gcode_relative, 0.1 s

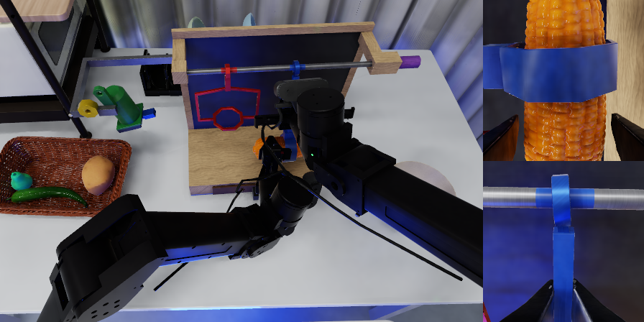R 439 -127 243, 95 8 -31, 9 -100 0, 11. L 399 -88 122, 98 -2 -17, -17 1 -98, 61. Camera -4 -4 699, 55 -4 -84, -3 -100 3

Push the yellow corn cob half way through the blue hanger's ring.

T1 G91 G1 X-0.5 Y0.6 Z-0.1 A0.0 B0.0 C0.0 S0.0
T2 G91 G1 X-0.7 Y-1.0 Z-0.2 A0.2 B0.0 C-0.2 S61.9
